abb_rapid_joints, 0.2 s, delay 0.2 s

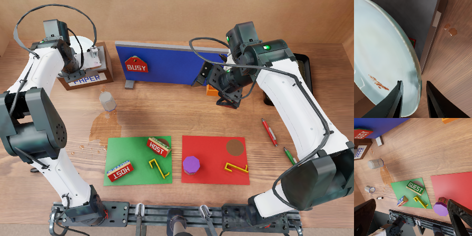R joints 18 92 92 -71 -23 40, 317 -89 243, 17 46 -87, -30 -82 -49, 94. L joints 12 112 93 -42 -8 76, 473 370 138, 44 22 -87, -77 -40 -49, 32. Camera -47 1 799, 45 0 -89, 1 -100 1
T_ROB_R: MoveAbsJ [17.7,92.3,91.9,-70.9,-22.8,40.1], vmax, fine, tool0;
T_ROB_R: g_MoveTo 94.4;
T_ROB_L: MoveAbsJ [11.7,112.5,92.9,-41.5,-7.9,76.3], vmax, fine, tool0;
T_ROB_L: g_MoveTo 31.8;

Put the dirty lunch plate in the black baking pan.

T_ROB_R: g_MoveTo 94.8;
T_ROB_L: g_MoveTo 0.0;
